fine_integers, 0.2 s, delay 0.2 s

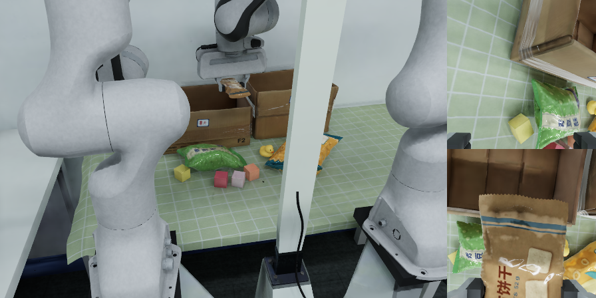R 450 13 250, -9 -1 -100, 14 -99 0, 51. L 393 269 152, 13 -48 -87, 24 -84 49, 78. Camera -530 207 691, 82 -14 -55, -17 -99 0
45029,1286,25012,31255,2224,-1405,5067,39343,26875,15186,26028,3595,937,7800

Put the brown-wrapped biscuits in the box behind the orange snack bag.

47672,-4302,25192,31345,1939,-1631,4914,39190,22499,14022,24896,3418,1236,7800
